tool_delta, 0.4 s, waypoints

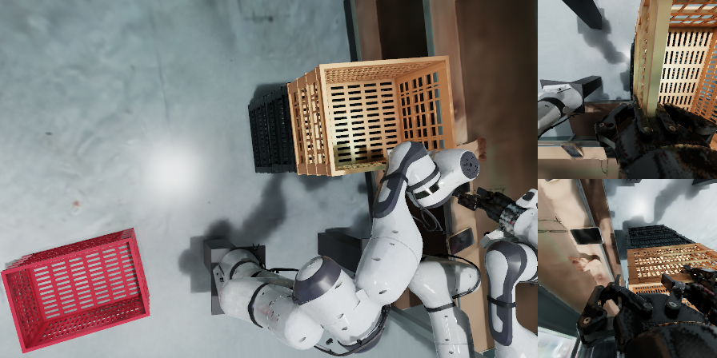R 958 991 -73, -3 94 35, -100 -2 -4, 88. L 747 1103 3, 0 100 -1, -13 1 99, 22. Camera 1901, 30 95 -3, 95 -30 0

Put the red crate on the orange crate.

R500500500500500500500 L499503499500499500528
